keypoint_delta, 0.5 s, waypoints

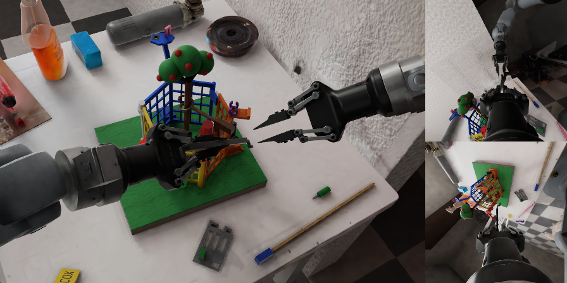R 119 540 403, -82 57 -1, 33 45 -83, 19. L 57 540 382, 82 30 49, 32 46 -83, 9. Camera 845, 6 81 58, 100 -8 0

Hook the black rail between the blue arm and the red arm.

R504495501498497506501502499 L508430547479526513486533499
